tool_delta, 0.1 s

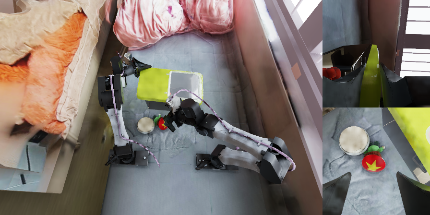R 38 795 378, -68 55 48, 58 1 81, 86. L -78 771 689, 87 6 49, 5 -100 3, 25. Camera 940, -1 88 48, 100 1 0

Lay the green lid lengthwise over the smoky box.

R500500500500500500501 L508499493502502501513
